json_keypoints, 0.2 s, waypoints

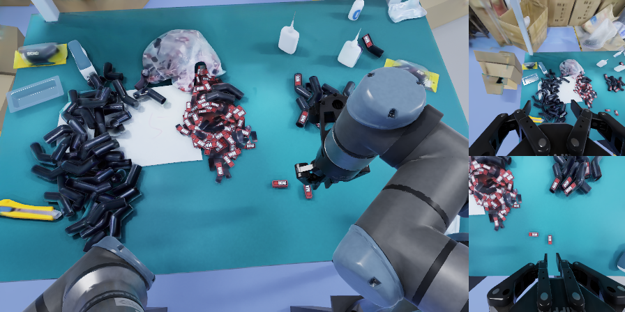R 290 -190 123, 0 0 -100, 8 -100 0, 23. L 379 362 412, 47 -2 -88, 2 -100 3, 88. Camera 78 -6 752, 39 -1 -92, -1 -100 1
{"right": {"points": [290.1, -190.0, 242.5, 288.0, -168.8, 122.5, 291.4, -211.5, 122.5]}, "left": {"points": [322.1, 364.7, 518.0, 379.9, 308.5, 414.2, 378.1, 415.9, 410.7]}}

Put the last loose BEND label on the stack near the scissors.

{"right": {"points": [289.0, -189.9, 246.2, 286.8, -168.8, 126.2, 290.3, -211.4, 126.3]}, "left": {"points": [322.1, 364.7, 518.1, 379.9, 308.4, 414.2, 378.1, 416.0, 410.7]}}
